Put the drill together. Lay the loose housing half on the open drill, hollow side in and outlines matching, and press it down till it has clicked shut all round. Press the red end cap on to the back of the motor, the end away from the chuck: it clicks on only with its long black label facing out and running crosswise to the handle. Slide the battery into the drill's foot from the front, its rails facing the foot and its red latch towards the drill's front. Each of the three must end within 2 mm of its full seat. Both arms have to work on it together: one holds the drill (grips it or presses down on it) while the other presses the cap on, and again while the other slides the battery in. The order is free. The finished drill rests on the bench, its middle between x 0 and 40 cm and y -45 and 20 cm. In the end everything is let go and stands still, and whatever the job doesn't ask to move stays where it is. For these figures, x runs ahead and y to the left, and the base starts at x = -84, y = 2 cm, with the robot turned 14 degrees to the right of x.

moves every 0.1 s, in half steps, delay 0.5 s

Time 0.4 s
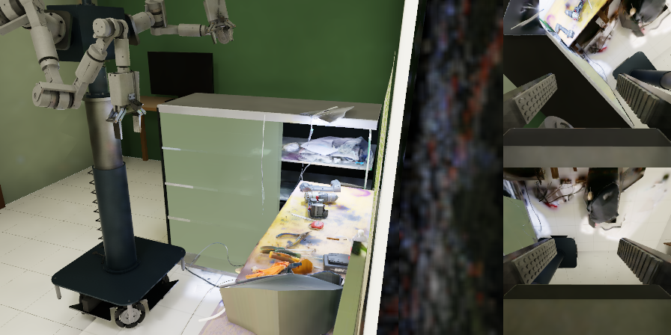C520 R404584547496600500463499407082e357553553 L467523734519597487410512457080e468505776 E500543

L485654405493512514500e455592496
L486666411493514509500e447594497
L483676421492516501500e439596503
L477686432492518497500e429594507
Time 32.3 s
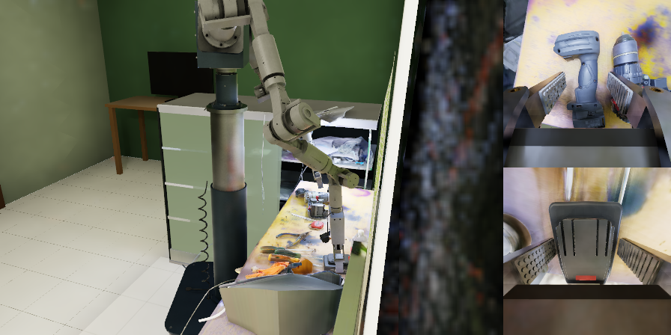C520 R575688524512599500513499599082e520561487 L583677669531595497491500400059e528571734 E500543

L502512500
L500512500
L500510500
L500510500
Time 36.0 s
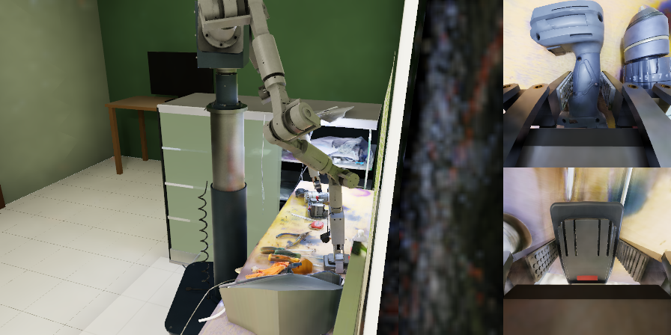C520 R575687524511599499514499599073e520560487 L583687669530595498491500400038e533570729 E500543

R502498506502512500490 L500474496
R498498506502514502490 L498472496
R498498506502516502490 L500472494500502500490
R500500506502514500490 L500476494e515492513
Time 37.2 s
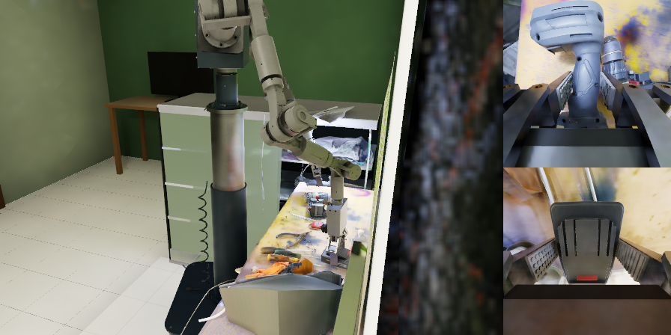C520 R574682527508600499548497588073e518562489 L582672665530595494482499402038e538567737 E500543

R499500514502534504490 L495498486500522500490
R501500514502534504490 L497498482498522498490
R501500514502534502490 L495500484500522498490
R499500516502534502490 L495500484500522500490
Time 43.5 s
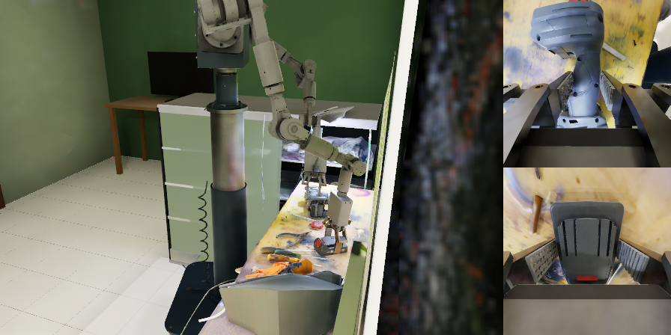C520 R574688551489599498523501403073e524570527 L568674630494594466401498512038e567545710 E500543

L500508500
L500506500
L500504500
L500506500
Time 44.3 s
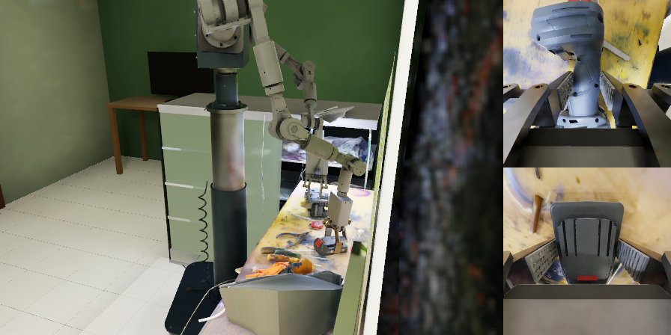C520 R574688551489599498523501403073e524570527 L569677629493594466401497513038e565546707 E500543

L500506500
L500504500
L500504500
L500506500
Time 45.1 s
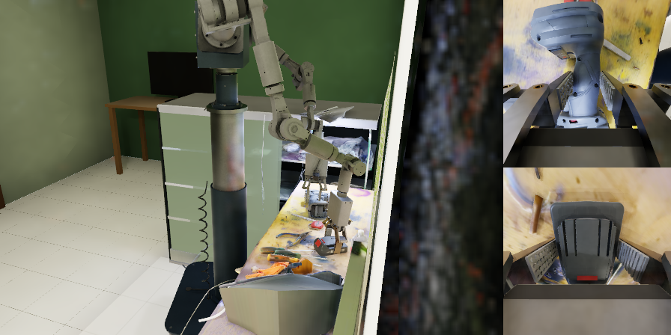C520 R574688551489599498523500403073e524570527 L569679629492594466401497513038e563548706 E500543

hold
L502502500
L500504500
hold
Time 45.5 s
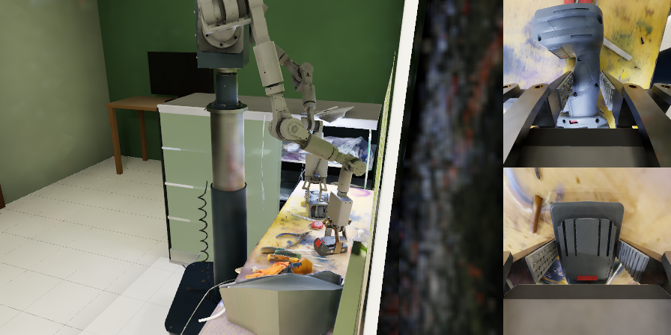C520 R574688551489599498523500403073e524570527 L569679629493594466401497513038e563548706 E500543

hold
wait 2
L500500500500500500540
L502500500500500500540
L500500500500500500532
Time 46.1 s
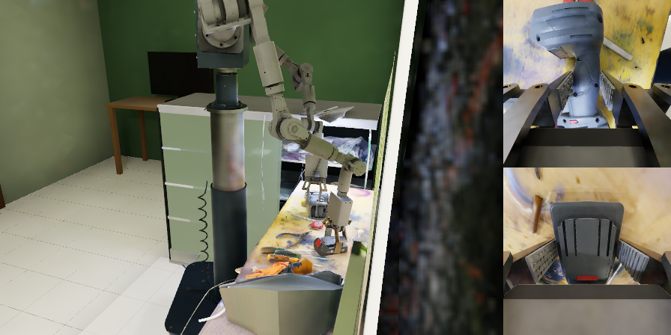C520 R574688551489599498523500403073e524570527 L569680628493594465401497513038e562548705 E500543

L498500500500500500514
L500500500500500500505
hold
hold
hold
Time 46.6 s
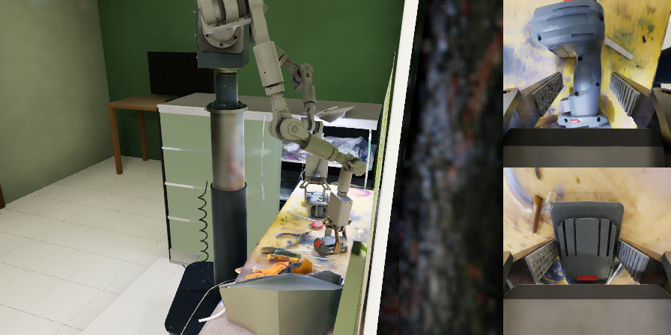C520 R574688551489599498523500403073e524570527 L569680629493594466401498514075e562548705 E500543

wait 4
R500500500500500500514
R500502500500500500509
R500500498500500500508
R500500500500500500506
hold
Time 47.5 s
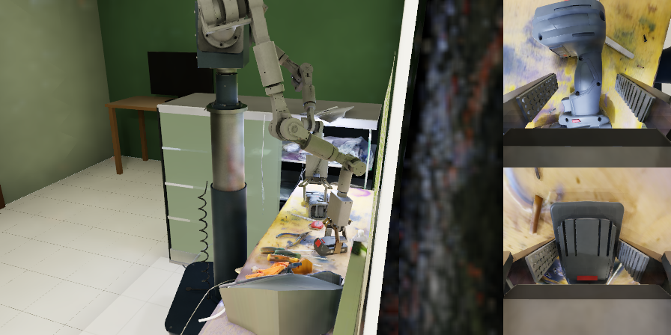C520 R574688551489599498523500403073e524570527 L570680629493594466401498514078e562548705 E500543

hold
hold
hold
R498488500
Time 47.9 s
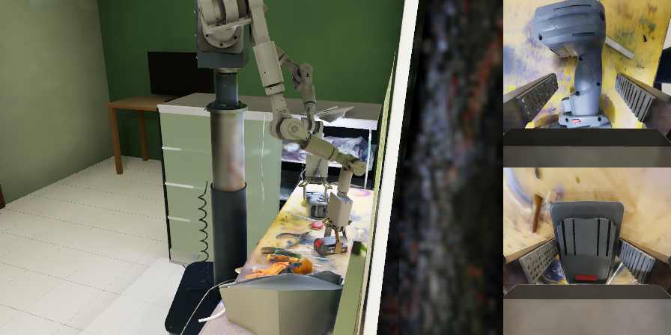C520 R574688551489599498523501403078e524570527 L570680629493594466401498514078e562548705 E500543

R500476500
R504474500
R500474498
R500474500
R500474500
R502474500
R502474500
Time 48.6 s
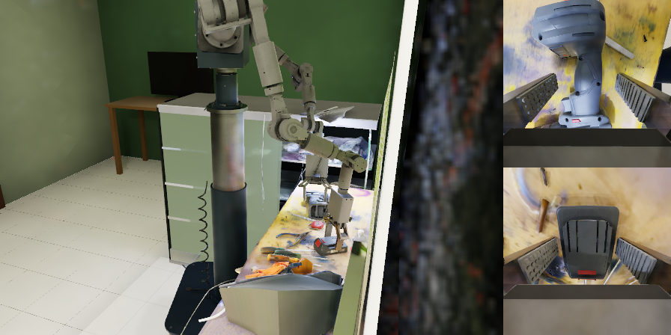C520 R574684551489599498523501403078e523570525 L570680629493594466401498514078e562548705 E500543

R500486500e501498484
Re503498488
hold
hold
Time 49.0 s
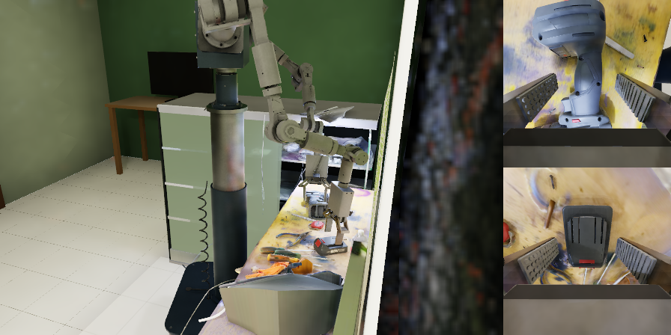C520 R574678551489599498523501403078e521571523 L570680629493594466401498514078e562548705 E500543

hold
hold
hold
R499502512500494500500e500500506
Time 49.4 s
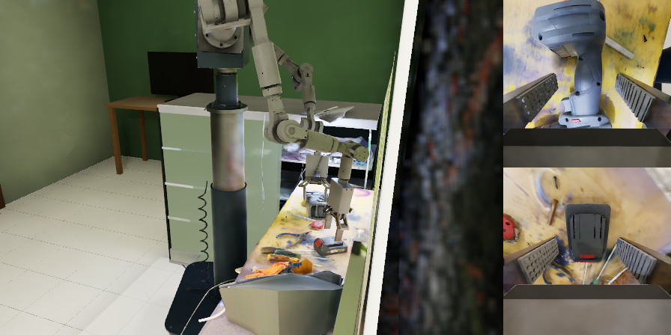C520 R574676551489599498523501403078e521571521 L570680629493594466401498514078e562548705 E500543

R495506542504474498500e501500522
R489508581506452498500e502500538
R485508611506436496500e505498556
R482504629508424494500e502498564
R480498632508424494500e502496564
R482494621505432492500e502494558
R486492597505444492500e501494546
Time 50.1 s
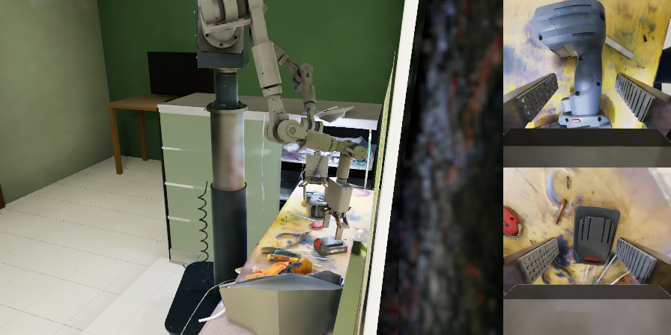C520 R573677559490600497542502409078e521571526 L570680629493594466401498514078e562548705 E500543

R492494559504466496500e500496528
R495498522500488498500e501498512
hold
hold
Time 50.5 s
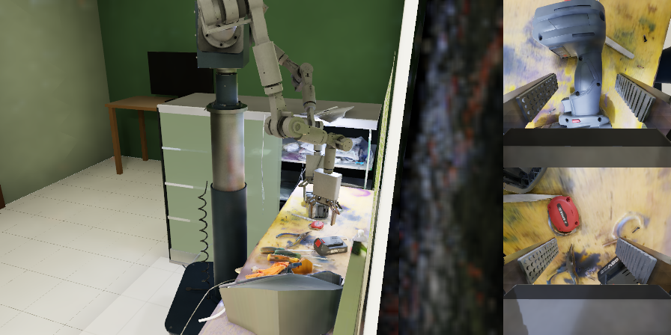C520 R569677587498600499584501446078e522570537 L570680629493594466401498514078e562548705 E500543

hold
hold
R500508498500500502490 L505504510500496500500
R500516496500500502490 L509504517502494500500
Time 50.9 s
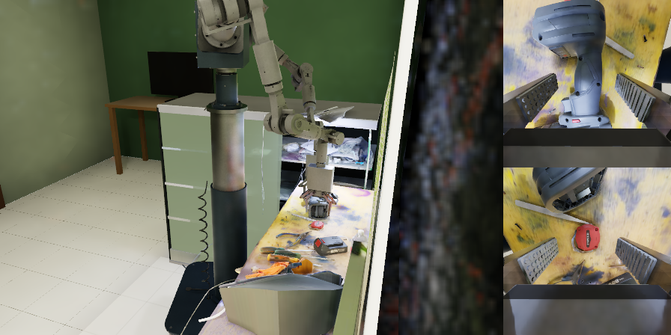C520 R568676595500600500592500460078e522569542 L570680629493594466401498514078e562548705 E500543

R500516498500500500492 L507504520504494500500
R500514498e517494491 L507504516504494498500
R500514498e521492489 L507504514502494498500
R504512496 L507504514502496500500
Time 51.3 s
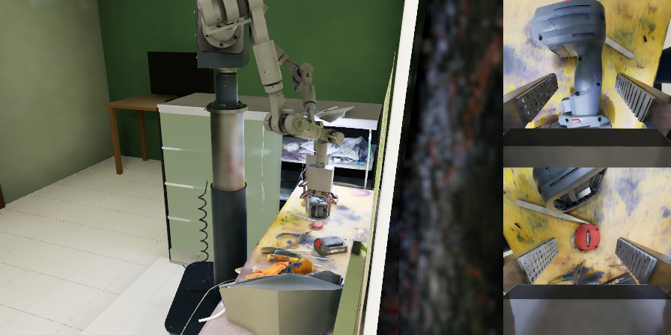C520 R568677594500600500592500460077e522569542 L570680629494593465401498512078e563548706 E500543

R500510496500498500500 L507502514502496500500
R500508498 L505502510
R500508500 L502506506
R500510500e518492495 L500508502
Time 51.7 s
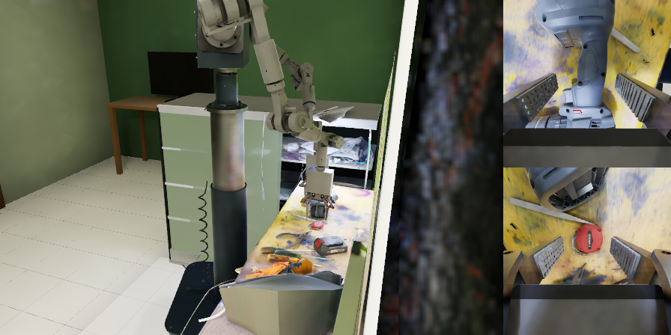C520 R568680594499600500592501460066e524568542 L572681632496594467400499508078e563548708 E500543

R500508500e522490495 L500508502
R502506500 L500508500
R502508498 L500506500
R500506500 L498506500
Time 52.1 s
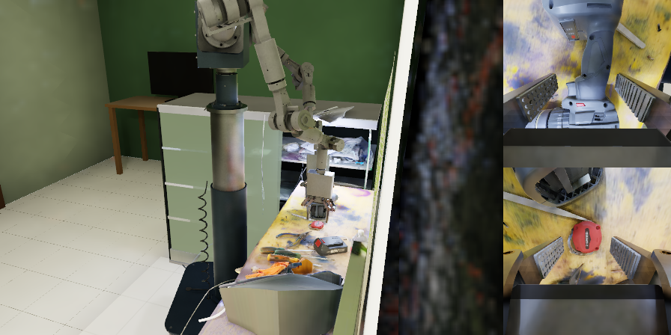C520 R568682593499600500592501461066e526567542 L572681635496595468400498505078e563548709 E500543

R500506500 L498506500
R500506502 L500506500
R500504500e514492497 L500504500
R500504500e516492495 L500504500
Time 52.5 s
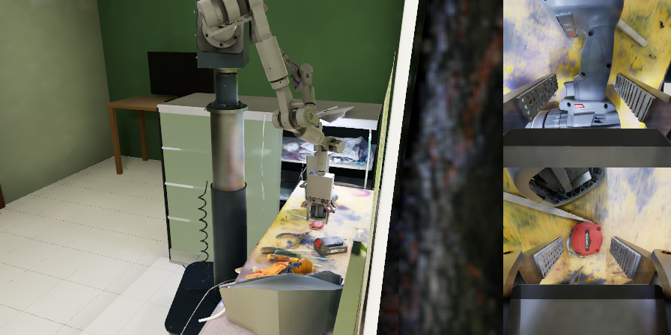C520 R568684593499600500592501461066e528566542 L572683635496595468400498505078e562549708 E500543

R500504502 L500504500
R500504498 L500504500
R500504500 L500504500
R500504500 L498506500
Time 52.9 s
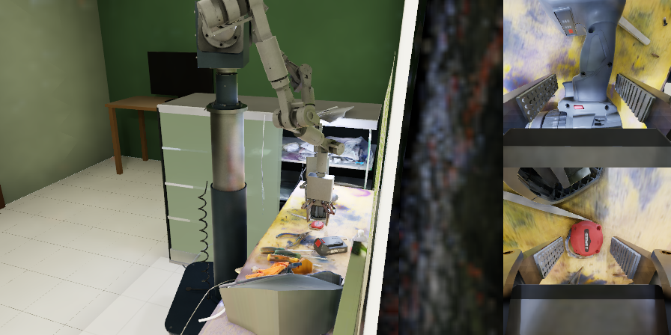C520 R568685594499600501592501461066e529566543 L572684635496595468400498506078e561550707 E500543

R500506500 L498506500
R500506500 L500504500
R500504500e512492499 L500504500
Re514492497
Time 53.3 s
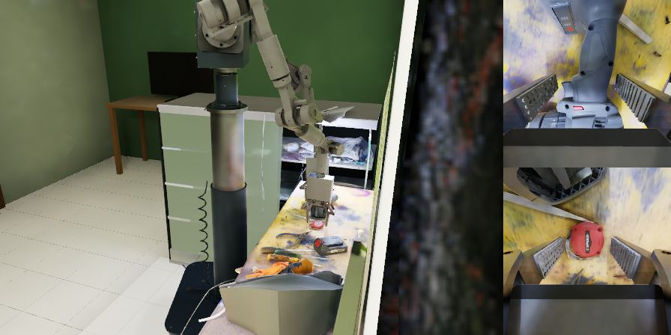C520 R568686593499600500592501461066e530565543 L572685635497595468400498506078e561551707 E500543

hold
hold
hold
hold
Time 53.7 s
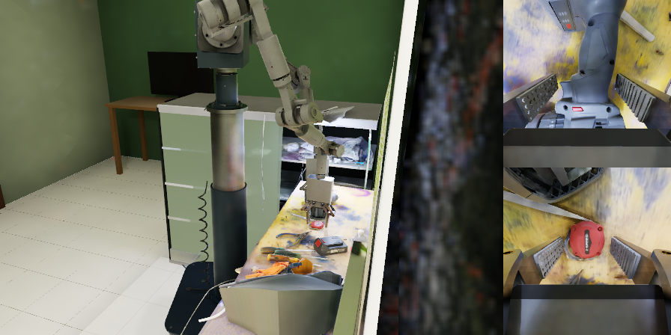C520 R568687593499600501592501461066e531564544 L572686635497595468400498506078e560551706 E500543

R500500500500500500460 L500500500500498500460
R500502500500500500460 L500502500500498500460
R500502500500500500460 L500502500502500500460
R500500500500500500460 L498500500500500500460
R500500500500500500460 L500500498500500500460
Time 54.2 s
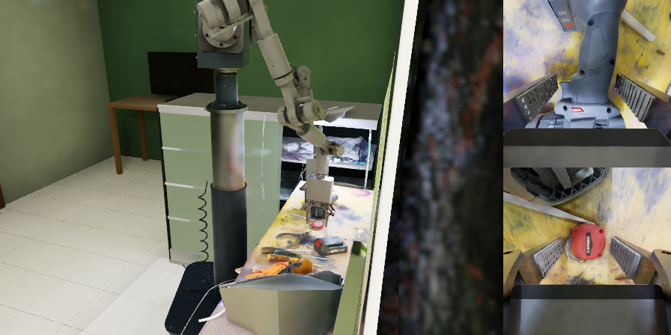C520 R568687594499600501592501461066e532563544 L572686635497595468400498506078e559552706 E500543

R500500500500500500460 L502500500500500500460
hold
hold
R498488500502500500490 L500488498500496502490
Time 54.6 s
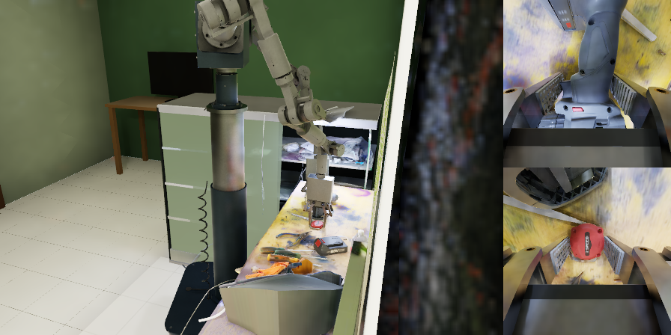C520 R568687595499600501592501461049e533563544 L573686635497595469400498505063e559552706 E500543

R498476500506500498490 L500478496498494502490
R498474500506500498490 L502474496498494502490
R496476498504500498490 L504472494498494502490
R498474500504500498490 L504472494498494502490
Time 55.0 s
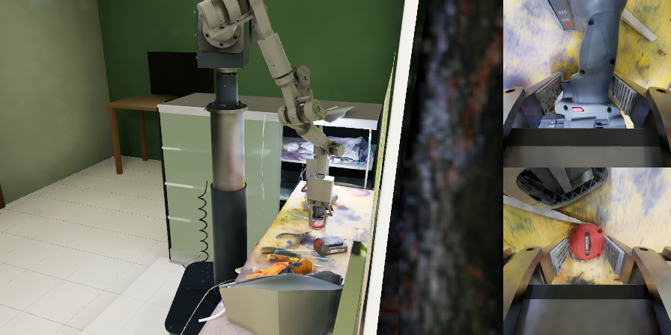C520 R568687595499600501592501461049e532564542 L573686635497595469400498505063e560551707 E500543

R498476500504498498490 L504476496498494502490
R494478502512500495490 L503478490496486506490
R488478505522500493490e481510423 L503480484495478510490
R488482499518500493490e482506429 L505484484495480508490
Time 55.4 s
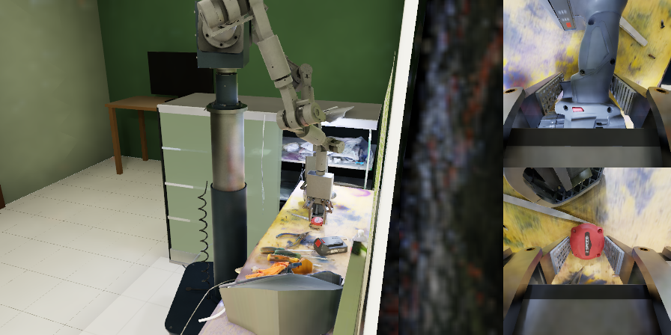C520 R568682594501600504592501461049e531566536 L571682635496595468400496500063e563549709 E500543

R488484493517500491490 L503486484493476508490
R482480503525500488490 L503484482493472510490
R484490497516500495490 L501490488495482508490
R486490497516500495490 L503490486494482508490
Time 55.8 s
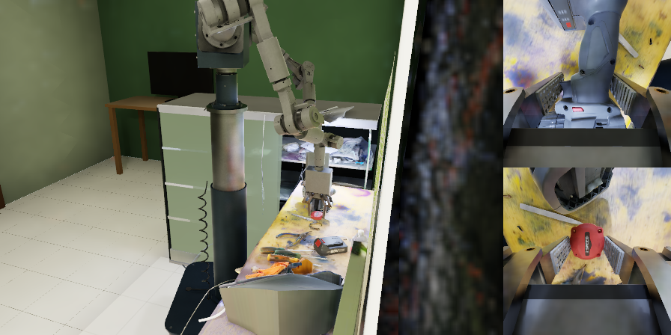C520 R566676596505599514592501461049e527567526 L572677633495594466401491489063e565547712 E500543

R486480507523500489490 L505486482493472510490
R488488501516500493490 L503488486495480508490
R486490499516500495490 L501490488495482508490
R484480507523500491490 L503486482493474510490
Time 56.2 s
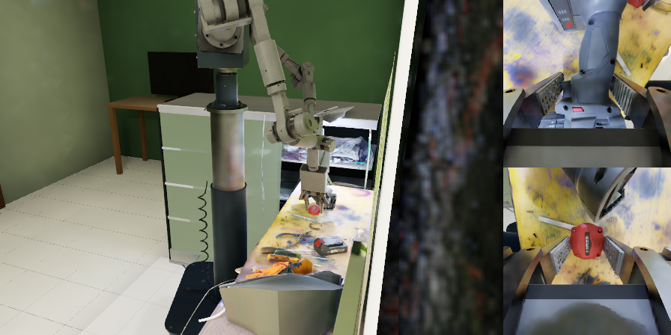C520 R563673595510596527592501461049e521569511 L572675630495592461405483473063e564548715 E500543

R488488501516500493490 L503490486495482508490
R488492501516500495490 L501490486495482508490
R487482511523500491490 L505486484495472510490e481520517
R488488503514500493490 L503488486495480508490
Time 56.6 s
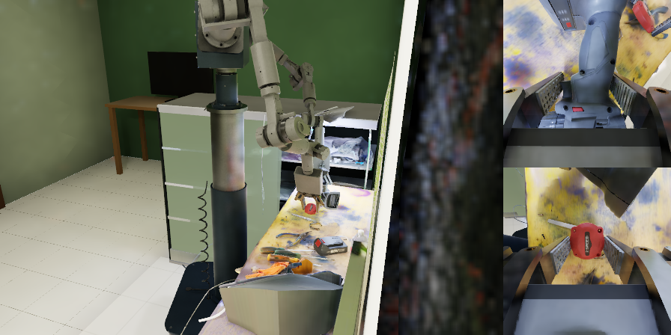C520 R562668598518589543592501461049e514569502 L573672627496590456413476458063e563549717 E500543

R488494501510500497490 L499492488494486506490
R493488508516500495490 L501490488496484506490
R492490504516500493490 L503490488497482508490
R492492502512500493490 L501492488494486506490
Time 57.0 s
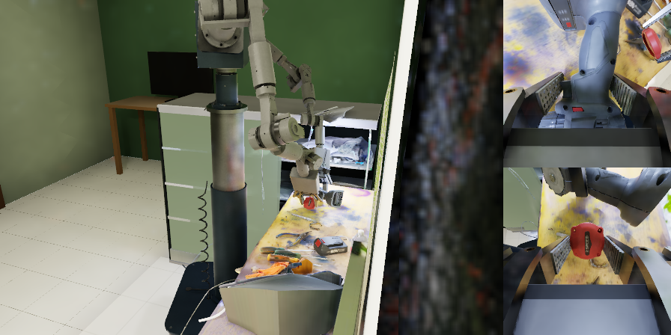C520 R560664600524579557592500461049e510568495 L574670624498588453424468444063e561552719 E500543

R492492502510498495490 L501492490496488504490
R494492506510498497490 L501494492496486506490
R498494504508498495490e581466509 L501492490496488504490
R500492504508498494490e555476511 L501494492496490504490
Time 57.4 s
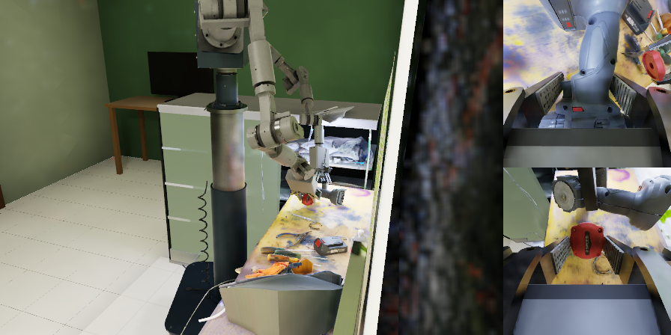C520 R557662601527572565592501461049e512565490 L574668622499587450433462436063e559554722 E500543

R496494504506498496490 L501494492496490504490
R494494506506498498490 L502494494498492504490
R496494504506500498490 L500494494498494502490
R498496504506500498490 L502494494498494502490
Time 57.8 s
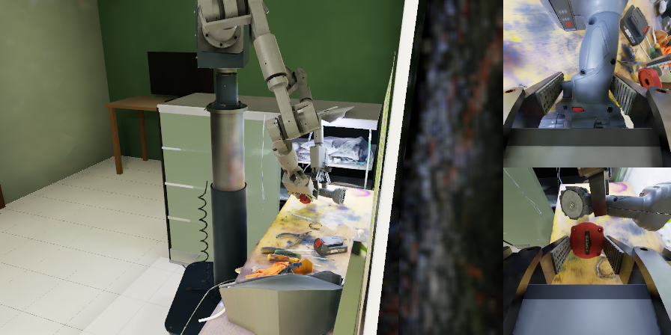C520 R556660602529565570592501460049e523559489 L574667620501585448441459431063e557556723 E500543

R498496504506500498490 L502496494498494504490
R498496504 L502496494498494502490
R496496502504498498490 L502496496498494502490
R496496504506500498490 L500496496498494502490
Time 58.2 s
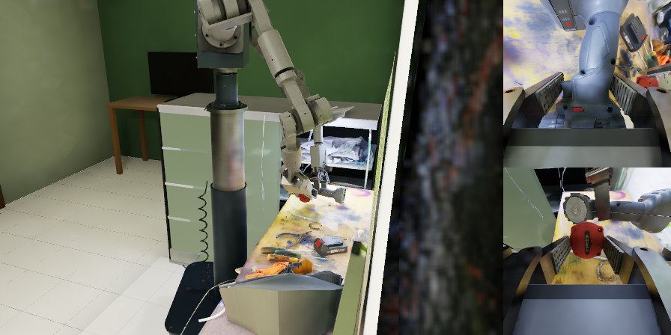C520 R556659602530561573592501461049e530556490 L575666619502585447446456428063e555557723 E500543

R498496504 L502494494498496502490
R496496502504500500490 L502496494498496502490
R498498502506500498490 L502496496498494500490
R498498504 L500496496498494502490
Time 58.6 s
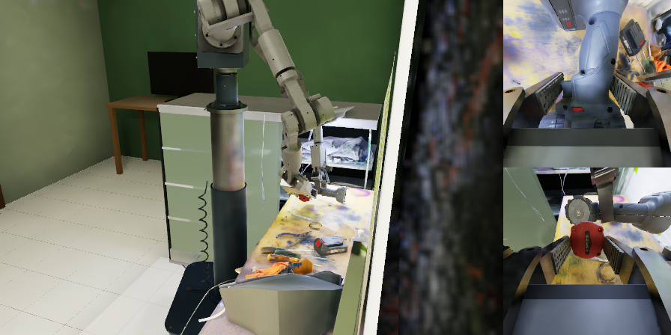C520 R555658603531558575592501461049e531556491 L575666618503584446451454426063e554558723 E500543

R498496504504498498490 L500496496498496504490
R498496502 L502494494498496502490
R496496504504500498490 L504494494498494500490
R498496502 L502496496496494502490
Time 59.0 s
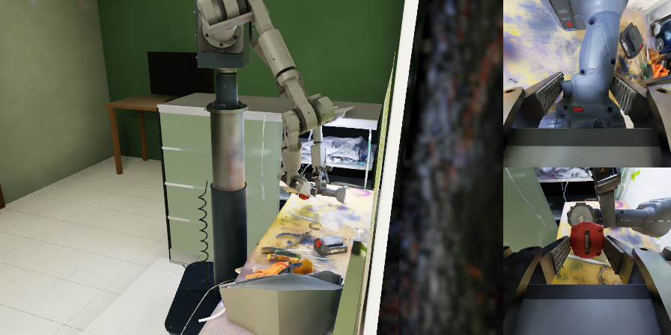C520 R555657603532555577592501461049e532556492 L575665618504584446454453424063e553559723 E500543

L500498496
hold
hold
hold
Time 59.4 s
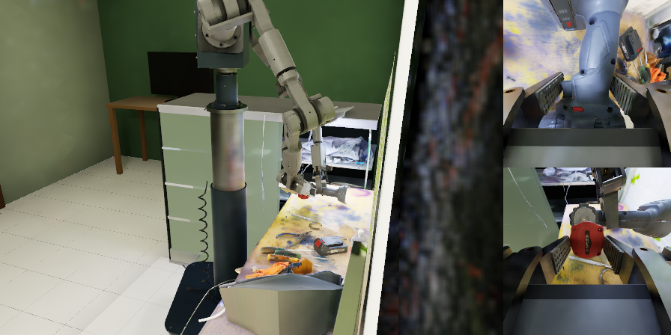C520 R555656604533552579592500461049e532556493 L575665617505583445458452423063e552560724 E500543

R503498512
R506498524502498500490
R506496526
R506494524
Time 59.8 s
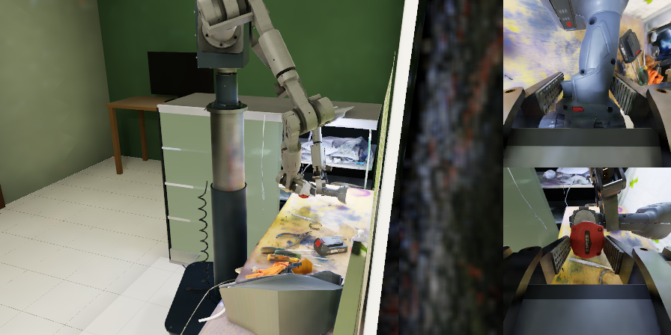C520 R555656604533552579592500461049e532557493 L575665617505583444459451423063e551560724 E500543

R507496522500498500490
R505496520
R505496518
R505498514
R503498510500498502490
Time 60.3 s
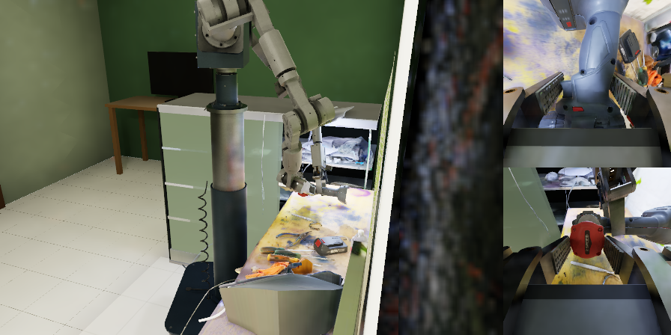C520 R555655609532551580592501462049e533557496 L575665617505583444459451423063e551560724 E500543

R503502510
R505504510
R503504510
R503504510
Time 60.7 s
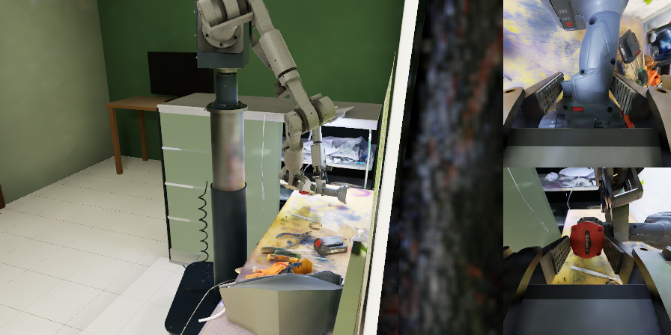C520 R556655612531551580593501463049e534557498 L575665617505583444459451423063e551560724 E500543

R503504508
R503502508
R503502508
R502504506
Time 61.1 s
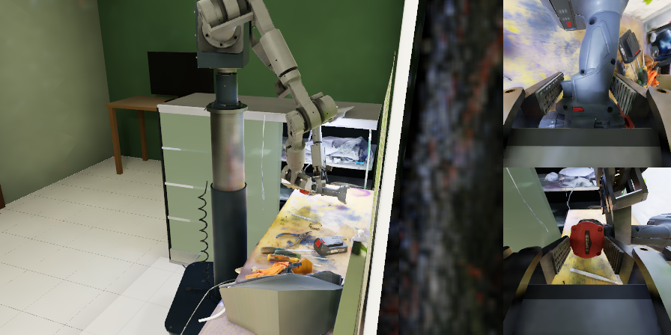C520 R557655614531551580593502463049e535557500 L575665617505583444459451423063e551560724 E500543

R500504504
R500502504
R500502506
R500502506
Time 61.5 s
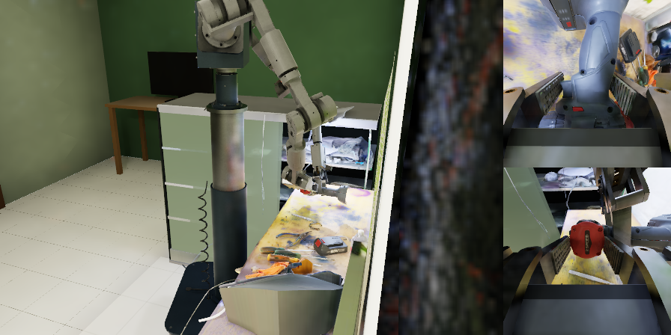C520 R558656616531551580593501463049e535558502 L575665617505583444459451423063e551560724 E500543

R500502506
R502502504
R502502506
R500502504
